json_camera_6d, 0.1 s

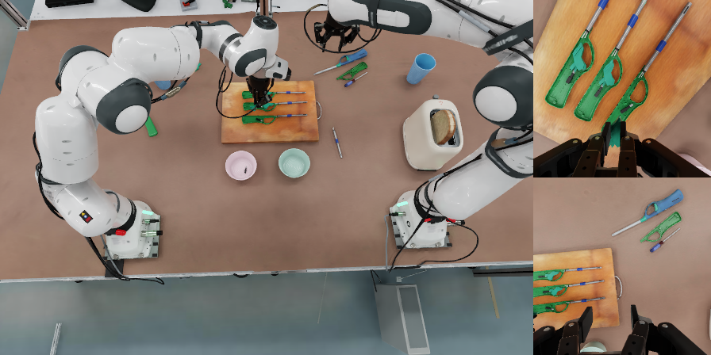R 218 -433 989, 2 33 94, 100 4 -4, 51. L -34 -287 1141, -8 42 91, 58 76 -30, 16. Camera 1098, -1 -33 -94
{"right": {"position": [0.218, -0.433, 0.989], "rotation": [0.045, -0.942, 0.334, 0.999, 0.035, -0.036], "gripper": 0.051}, "left": {"position": [-0.034, -0.287, 1.141], "rotation": [0.811, -0.503, 0.300, 0.581, 0.757, -0.300], "gripper": 0.016}}

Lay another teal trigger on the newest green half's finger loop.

{"right": {"position": [0.244, -0.432, 0.993], "rotation": [0.232, -0.918, 0.322, 0.973, 0.216, -0.087], "gripper": 0.051}, "left": {"position": [0.003, -0.264, 1.172], "rotation": [0.850, -0.431, 0.304, 0.513, 0.809, -0.286], "gripper": 0.000}}
